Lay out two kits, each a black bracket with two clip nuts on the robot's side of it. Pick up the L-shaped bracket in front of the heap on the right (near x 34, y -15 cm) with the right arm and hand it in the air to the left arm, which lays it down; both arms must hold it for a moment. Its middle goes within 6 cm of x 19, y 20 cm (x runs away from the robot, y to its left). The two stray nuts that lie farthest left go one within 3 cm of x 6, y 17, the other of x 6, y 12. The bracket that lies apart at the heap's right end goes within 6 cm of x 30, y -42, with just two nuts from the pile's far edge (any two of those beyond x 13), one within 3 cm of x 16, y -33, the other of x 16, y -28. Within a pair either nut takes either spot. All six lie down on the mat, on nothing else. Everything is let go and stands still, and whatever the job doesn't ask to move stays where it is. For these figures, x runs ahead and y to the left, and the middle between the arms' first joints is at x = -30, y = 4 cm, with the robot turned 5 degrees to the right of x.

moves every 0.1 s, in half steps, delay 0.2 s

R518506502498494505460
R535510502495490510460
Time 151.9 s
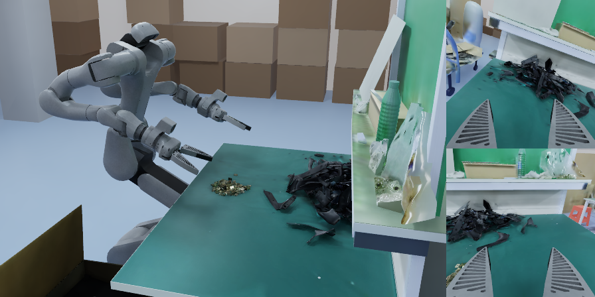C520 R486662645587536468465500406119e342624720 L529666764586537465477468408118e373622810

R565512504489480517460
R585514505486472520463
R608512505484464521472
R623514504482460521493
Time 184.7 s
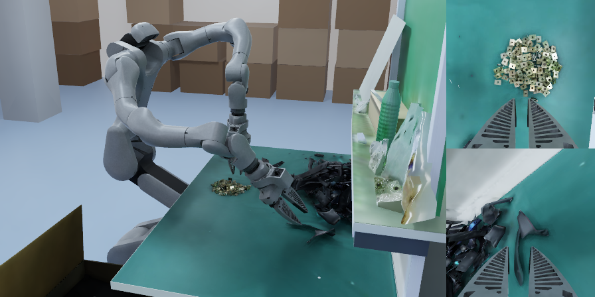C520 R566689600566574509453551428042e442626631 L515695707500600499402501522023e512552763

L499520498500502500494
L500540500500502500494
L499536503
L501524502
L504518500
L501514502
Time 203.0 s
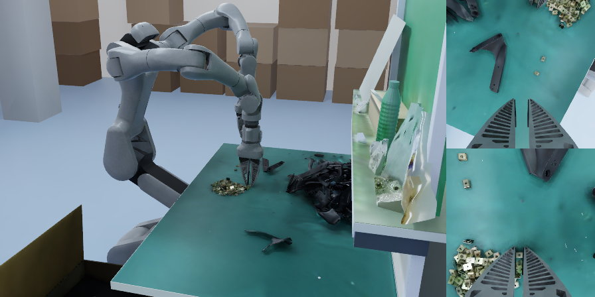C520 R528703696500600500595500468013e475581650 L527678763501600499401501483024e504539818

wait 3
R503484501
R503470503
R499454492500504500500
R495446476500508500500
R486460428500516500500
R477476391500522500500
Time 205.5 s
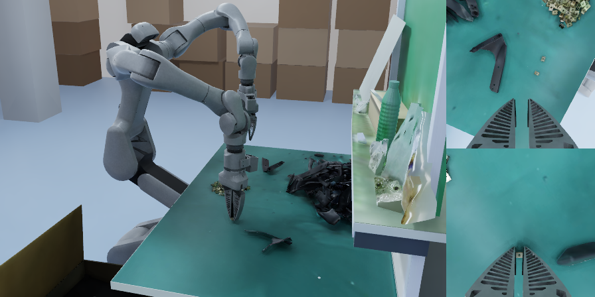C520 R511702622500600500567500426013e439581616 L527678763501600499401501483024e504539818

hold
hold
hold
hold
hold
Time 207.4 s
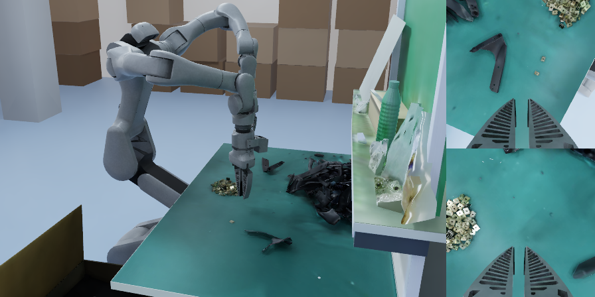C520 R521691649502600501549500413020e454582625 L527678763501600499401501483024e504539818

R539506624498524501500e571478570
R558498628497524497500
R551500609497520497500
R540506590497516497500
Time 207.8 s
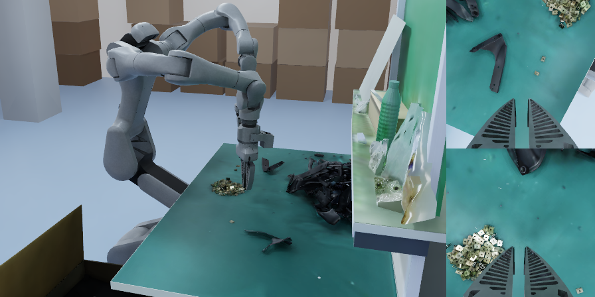C520 R527694673499600501531502405020e466583636 L527678763501600499401501483024e504539818

R527506561499510498500
R518502542499506498500
R506502523
R502500510
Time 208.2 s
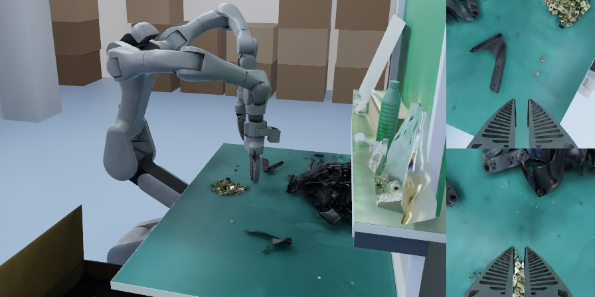C520 R533695686500600500523500403020e473583645 L527678763501600499401501483024e504539818

hold
R497500503
R497500503
R497500503
R497500503
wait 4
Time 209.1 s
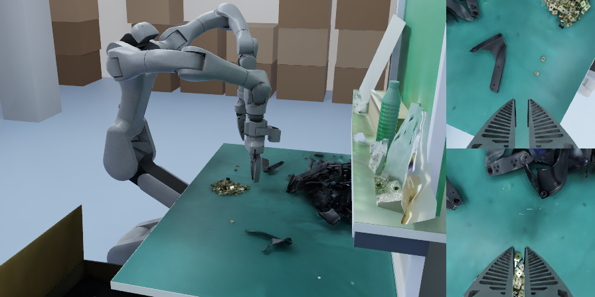C520 R533695687500600500522500403020e473583647 L527678763501600499401501483024e504539818

R499518503
R497532503
R496534501
R498524501
R500520500
R502514499
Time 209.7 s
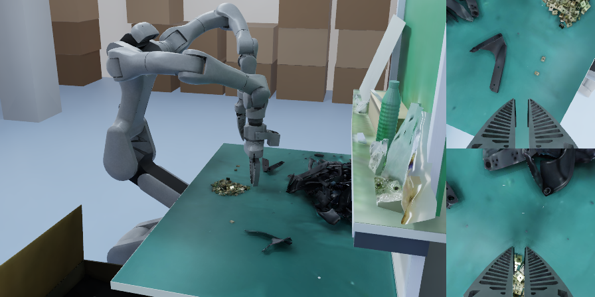C520 R532700688500600500522500403020e474585647 L527678763501600499401501483024e504539818

R502510499
R501508497
R500506496
R497504497
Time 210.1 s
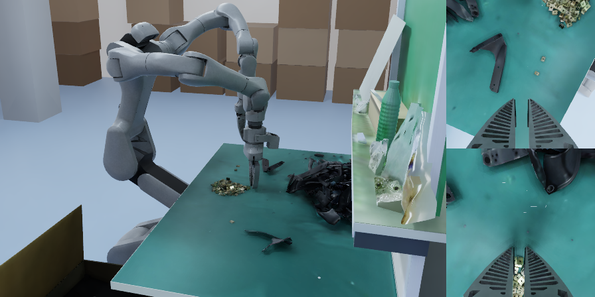C520 R532702688500600500522500403020e474587647 L527678763501600499401501483024e504539818

R494504496
R493502494
R493500492
R493500494
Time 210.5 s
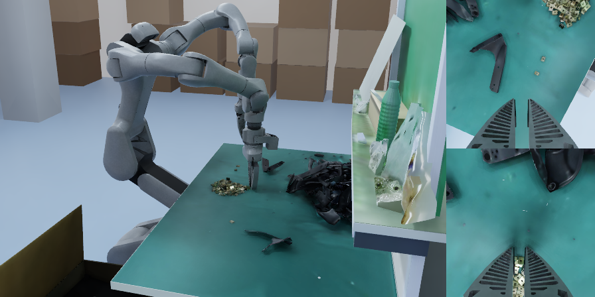C520 R530703688500600500523500403020e473587646 L527678763501600499401501483024e504539818

R495498493
R498498494
R500498496
hold
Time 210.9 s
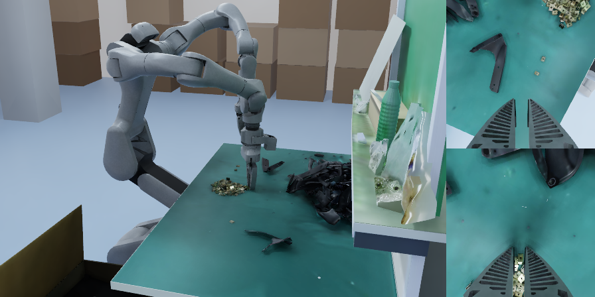C520 R529703688500600500523500403020e472587645 L527678763501600499401501483024e504539818

R501500497
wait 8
R501500497500500500488
R501500497500500500488
hold
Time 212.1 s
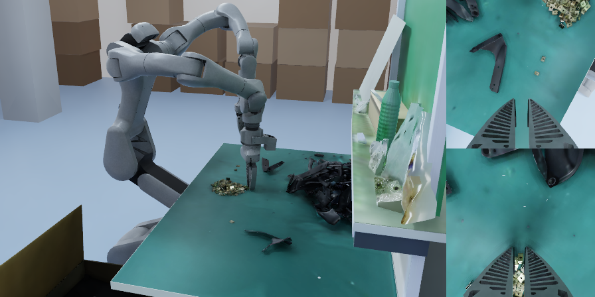C520 R529703688500600500523500403012e472587645 L527678763501600499401501483024e504539818

hold
hold
hold
hold
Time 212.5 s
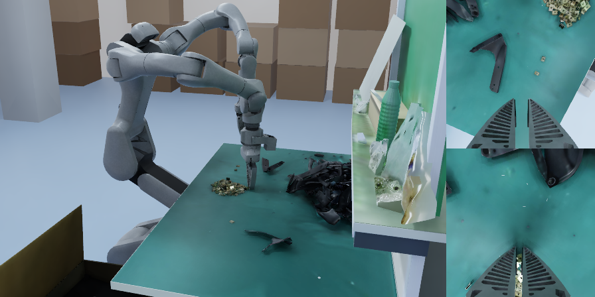C520 R529703687500600500522500403010e472586645 L527678763501600499401501483024e504539818

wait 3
R506486500
R513474500
R517458494500498500500
R517450487502496499500
R500460449502488499500
R484474410500482500500
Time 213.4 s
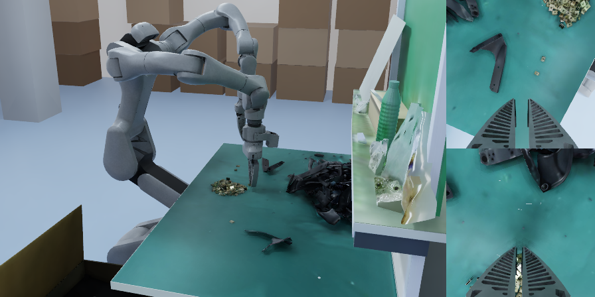C520 R531697686499600500524501403010e471585643 L527678763501600499401501483024e504539818

R463488388501480502500
R456496382502478499500
R447506379503478501500e433496429
R443508380501480504500e432488436
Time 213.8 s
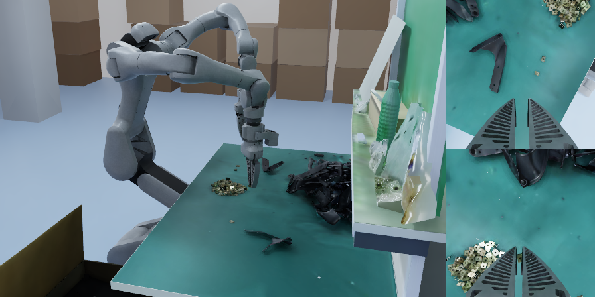C520 R528693664501600499539499408010e464583634 L527678763501600499401501483024e504539818

R457502390503480501500
R462506397502480499500
R474516431502488499500
R490520461503492497500
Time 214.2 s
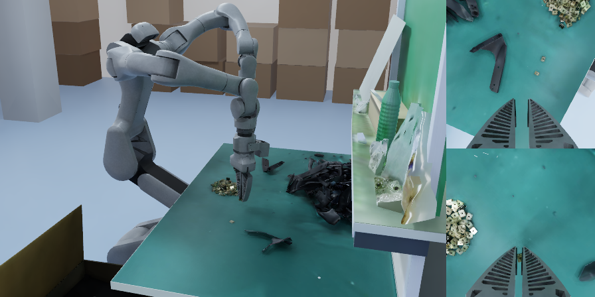C520 R517697639499600499553500415010e452582623 L527678763501600499401501483024e504539818

R498522482e489492493
R500522494e497492499
R511510502
R508508504
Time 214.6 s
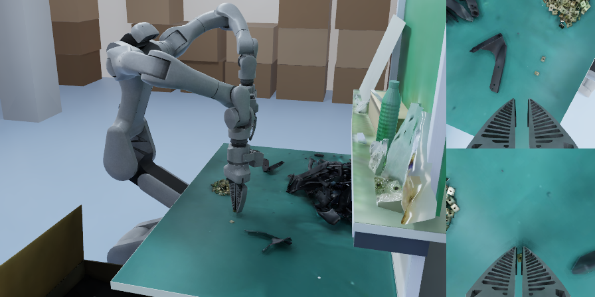C520 R514701633499600500555500417010e447582620 L527678763501600499401501483024e504539818

R504506505
R502504506
R502502506
R502502506
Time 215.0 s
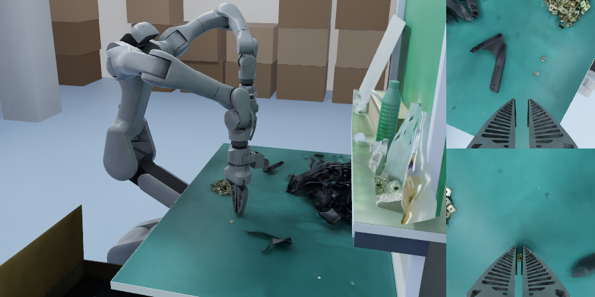C520 R515702633500600500555500417010e447581620 L527678763501600499401501483024e504539818

R502502506
R500502504
hold
hold
R501496502501500502516
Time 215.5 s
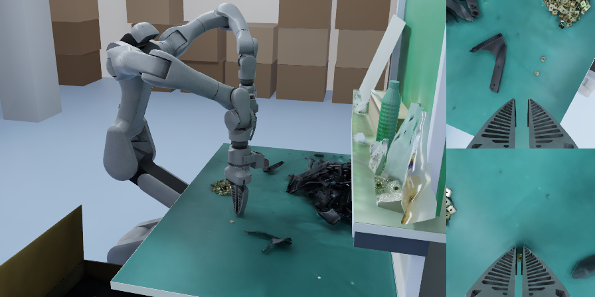C520 R516702633500600500556500417010e447581620 L527678763501600499401501483024e504539818

R501490502501500502516
R501478497500500500512
R500466494
R489450483498496501500
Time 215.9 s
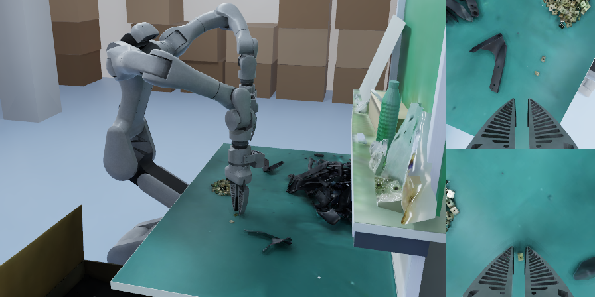C520 R516701634500600501556501417024e447580620 L527678763501600499401501483024e504539818

R480438473498490501500
R464424449499478498500
R452418434499470496500e412432471
R461422442500472496500
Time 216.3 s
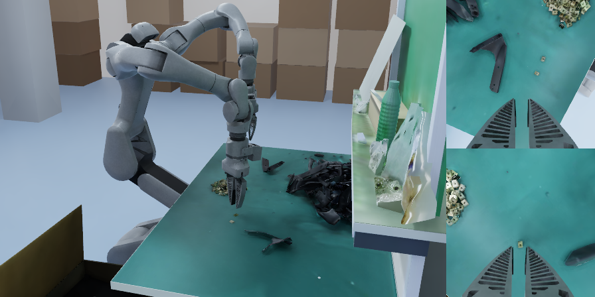C520 R509691628497600500563502422025e441573618 L527678763501600499401501483024e504539818

R476430453502476495500
R486450467500482496500
R492464477500488496500
R498480488500494496500
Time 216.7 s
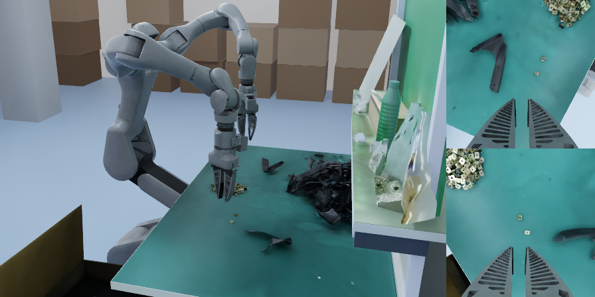C520 R501680618498600500575502434025e428565614 L527678763501600499401501483024e504539818

R502488495
R504494499
R503496497
R503496497
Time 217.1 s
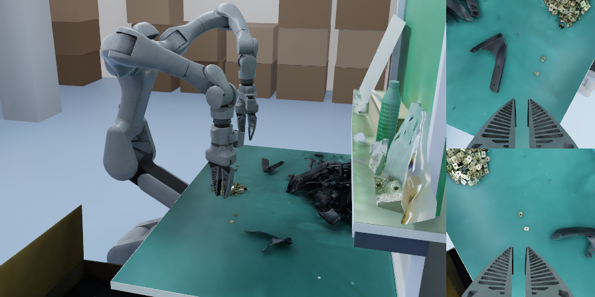C520 R500678617499600501576501436025e424564613 L527678763501600499401501483024e504539818

R503496497
hold
hold
hold
hold
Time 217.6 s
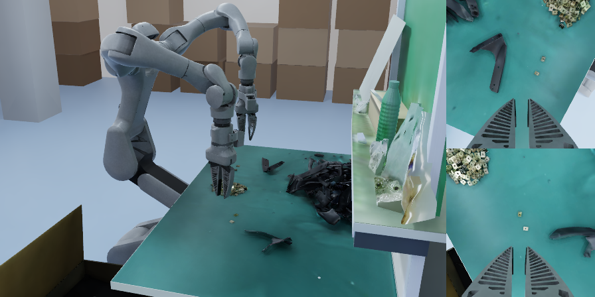C520 R501678617500600500577500436025e424564613 L527678763501600499401501483024e504539818

hold
hold
hold
hold
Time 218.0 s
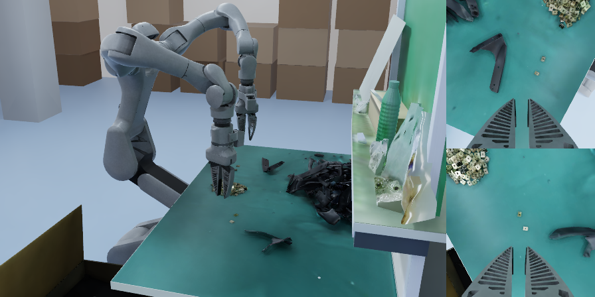C520 R501678617500600500577500436025e424564613 L527678763501600499401501483024e504539818

hold
hold
hold
hold
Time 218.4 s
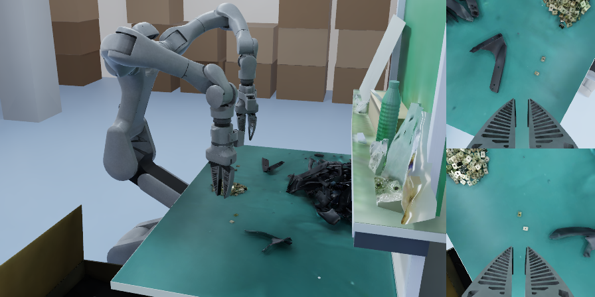C520 R501678617500600500577500436025e424564613 L527678763501600499401501483024e504539818

hold
hold
hold
hold
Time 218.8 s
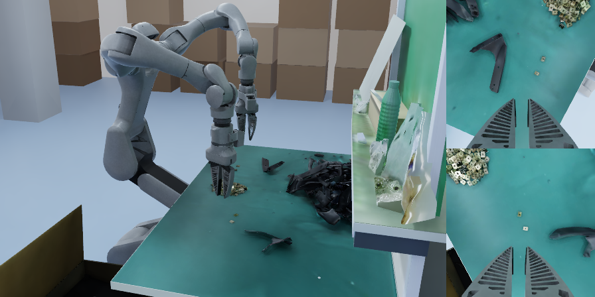C520 R501678617500600500577500436025e424564613 L527678763501600499401501483024e504539818

done
